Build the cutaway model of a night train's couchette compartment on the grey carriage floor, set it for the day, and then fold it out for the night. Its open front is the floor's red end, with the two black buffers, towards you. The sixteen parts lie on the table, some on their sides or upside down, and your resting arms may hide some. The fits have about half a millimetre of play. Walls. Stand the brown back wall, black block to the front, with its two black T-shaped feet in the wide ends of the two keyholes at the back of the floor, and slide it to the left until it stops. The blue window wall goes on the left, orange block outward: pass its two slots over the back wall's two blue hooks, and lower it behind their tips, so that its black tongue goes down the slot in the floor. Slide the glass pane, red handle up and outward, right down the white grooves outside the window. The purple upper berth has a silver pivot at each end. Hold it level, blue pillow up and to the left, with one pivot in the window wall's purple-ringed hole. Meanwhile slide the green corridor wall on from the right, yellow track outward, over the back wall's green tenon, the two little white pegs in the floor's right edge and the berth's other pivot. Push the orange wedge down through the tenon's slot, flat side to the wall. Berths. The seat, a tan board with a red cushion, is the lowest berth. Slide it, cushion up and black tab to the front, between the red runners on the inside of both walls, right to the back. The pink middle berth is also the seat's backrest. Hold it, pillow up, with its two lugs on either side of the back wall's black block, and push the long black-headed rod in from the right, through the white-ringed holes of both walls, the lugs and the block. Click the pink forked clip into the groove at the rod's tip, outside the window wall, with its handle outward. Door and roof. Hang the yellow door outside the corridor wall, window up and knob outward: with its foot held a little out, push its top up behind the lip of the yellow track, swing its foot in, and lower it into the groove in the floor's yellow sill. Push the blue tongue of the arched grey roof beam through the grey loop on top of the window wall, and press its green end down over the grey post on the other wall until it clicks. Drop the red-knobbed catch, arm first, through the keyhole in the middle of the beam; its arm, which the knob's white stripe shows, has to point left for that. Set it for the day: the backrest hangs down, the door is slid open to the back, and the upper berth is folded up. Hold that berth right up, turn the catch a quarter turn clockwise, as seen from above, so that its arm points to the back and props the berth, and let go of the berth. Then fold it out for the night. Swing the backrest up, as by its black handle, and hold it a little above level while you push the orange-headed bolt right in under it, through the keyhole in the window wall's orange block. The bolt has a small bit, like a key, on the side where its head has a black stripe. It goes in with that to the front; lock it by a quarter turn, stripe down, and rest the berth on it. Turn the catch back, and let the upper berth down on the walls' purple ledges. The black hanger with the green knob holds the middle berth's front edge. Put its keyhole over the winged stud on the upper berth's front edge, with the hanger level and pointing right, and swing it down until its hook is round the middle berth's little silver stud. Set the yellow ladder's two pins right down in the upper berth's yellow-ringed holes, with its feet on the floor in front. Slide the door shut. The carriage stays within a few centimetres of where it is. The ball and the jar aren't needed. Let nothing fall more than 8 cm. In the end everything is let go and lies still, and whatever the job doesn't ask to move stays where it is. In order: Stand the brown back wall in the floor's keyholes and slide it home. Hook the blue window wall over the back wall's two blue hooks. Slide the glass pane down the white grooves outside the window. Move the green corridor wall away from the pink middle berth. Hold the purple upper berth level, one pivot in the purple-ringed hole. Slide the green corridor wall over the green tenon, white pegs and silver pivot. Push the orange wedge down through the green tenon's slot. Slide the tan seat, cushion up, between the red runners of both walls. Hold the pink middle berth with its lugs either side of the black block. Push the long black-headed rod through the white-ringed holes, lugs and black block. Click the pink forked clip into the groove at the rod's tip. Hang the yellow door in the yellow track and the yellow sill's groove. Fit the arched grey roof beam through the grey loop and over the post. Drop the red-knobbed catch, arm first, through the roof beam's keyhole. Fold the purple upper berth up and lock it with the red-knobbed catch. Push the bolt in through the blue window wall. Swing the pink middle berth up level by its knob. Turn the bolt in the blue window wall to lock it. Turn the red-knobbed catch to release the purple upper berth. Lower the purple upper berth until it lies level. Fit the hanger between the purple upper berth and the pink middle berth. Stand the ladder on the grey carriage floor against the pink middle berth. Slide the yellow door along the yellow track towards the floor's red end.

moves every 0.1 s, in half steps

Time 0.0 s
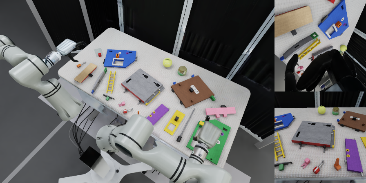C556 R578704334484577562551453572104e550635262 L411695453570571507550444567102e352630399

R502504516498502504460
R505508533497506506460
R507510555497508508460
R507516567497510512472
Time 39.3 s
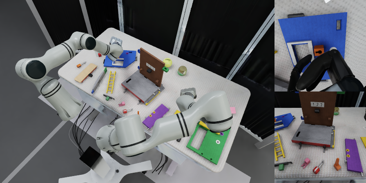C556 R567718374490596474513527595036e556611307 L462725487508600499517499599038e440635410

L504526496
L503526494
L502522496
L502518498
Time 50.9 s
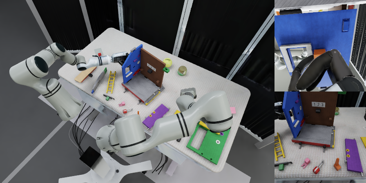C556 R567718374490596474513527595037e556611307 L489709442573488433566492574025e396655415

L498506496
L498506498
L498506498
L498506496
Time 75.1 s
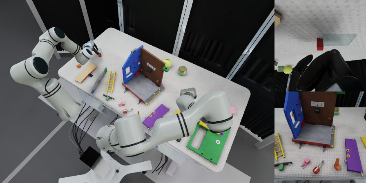C556 R567718374490596474513527595038e556611307 L427730493567570525465500594033e400638422

L506524503500500502500
L506528499
L504516498
L504512498
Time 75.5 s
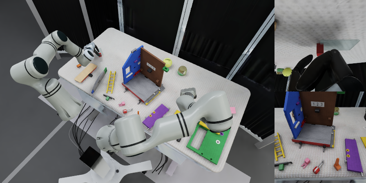C556 R567718374490596474513527595038e556611307 L428734493567570525465500594033e402642421

L504512502
L506516501
L506516501
L506516499
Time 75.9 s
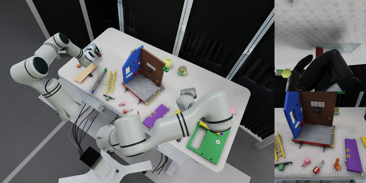C556 R567718374490596474513527595038e556611307 L428737494567570525465500594033e403644420

L504514498
L502508498
hold
L500500500498500500467
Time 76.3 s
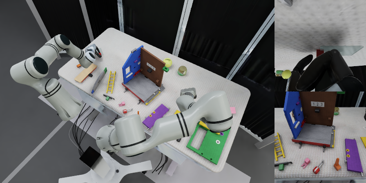C556 R567718374490596474513527595038e556611307 L429739493567570525465500594024e404645419

L500500500498500500467
L500498502500498500491
L500498502500500500491
L500498502500500500490
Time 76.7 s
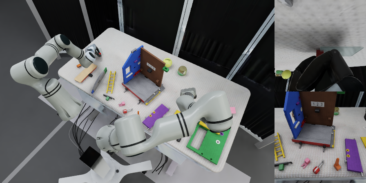C556 R567718374490596474513527595038e556611307 L429739493567570525465500594014e403645420

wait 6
L500490500
L500480500
L504460498498498498490
L507446495496498498490
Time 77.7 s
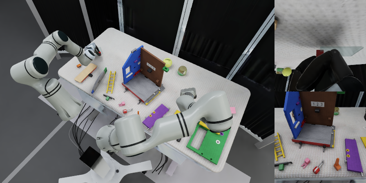C556 R567718374490596474513527595038e556611307 L429734492567570524464502593014e402639421

L517438488487494493490
L524440478479488486490
L535440471474486479490
L537444468472486479490
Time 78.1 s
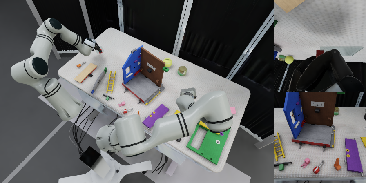C556 R567718374490596474513527595038e556611307 L434722487572567518458521589015e400625423

L541442468470484479490
L542444466470484479490
L542442466470482477490
L540444466470482479490
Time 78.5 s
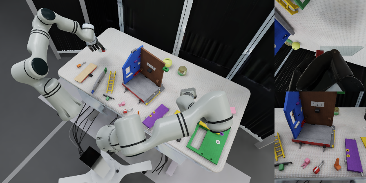C556 R567718374490596474513527595038e556611307 L442712479579560511454546576015e399614422

L539442468470482479490
L540444466470482479490
L537446468470482479490
L538446466468482479490
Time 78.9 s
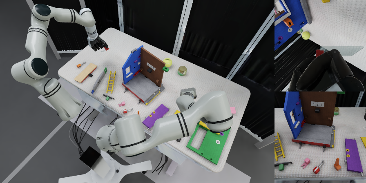C556 R567718374490596474513527595038e556611307 L450701471586551508455567558015e397609421

L538446464468482479490
L540448462470484479490
L540450458470490477490
L541452454470492477490
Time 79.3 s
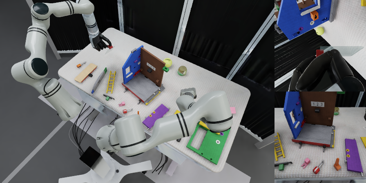C556 R567718374490596474513527595038e556611307 L458690463592538506463585538015e397609421

L539454450470494475490
L540454446471498473490
L540456446471498473490
L542456446473498473490e482524502
